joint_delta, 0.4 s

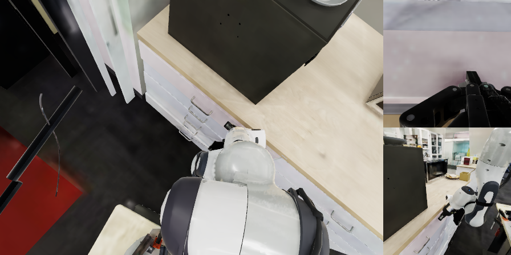R joints 28 44 -20 -132 0 203 29, 598 48 -69, 51 -10 -85, 21 98 1, 0. Camera 252 233 811, 29 -1 -96, 45 -88 15

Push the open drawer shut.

R494519503519509506490499
